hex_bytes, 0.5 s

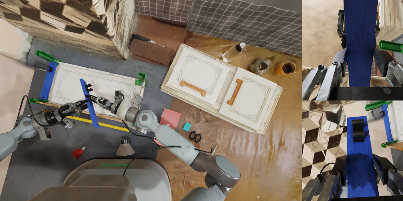R -302 781 82, -92 13 36, 5 97 -22, 44. L -305 776 58, 92 4 39, 5 97 -22, 44. Camera 1137, -2 100 9, 100 2 0

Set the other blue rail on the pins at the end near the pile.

809804801800800800FFF80B7FE8078078297F6582
